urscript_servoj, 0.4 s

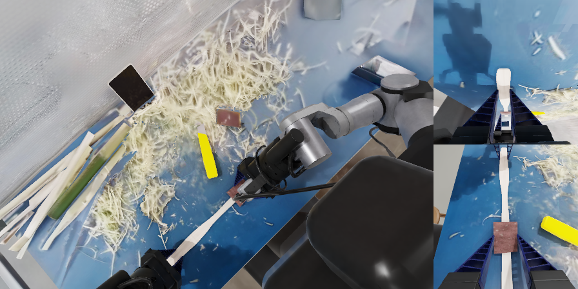R joints -29 -41 49 -132 -52 71 -108, 212 24 15, 1 63 -78, 100 1 2, 51. L joints 3 97 -24 -123 103 45 -17, 211 281 12, 0 -38 -93, 100 -1 0, 26. Camera 231 95 979, 13 -11 -98, -69 -72 -1
servoj([-0.5128, -0.7215, 0.8535, -2.2985, -0.9026, 1.2326, -1.8919]) # right
rq_move(130) # right
servoj([0.0581, 1.6870, -0.4200, -2.1421, 1.7996, 0.7842, -0.2963]) # left
rq_move(191) # left

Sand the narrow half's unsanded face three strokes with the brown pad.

servoj([-0.4667, -0.8045, 0.8134, -2.3218, -0.9523, 1.2079, -1.9396]) # right
rq_move(231) # right
rq_move(255) # left
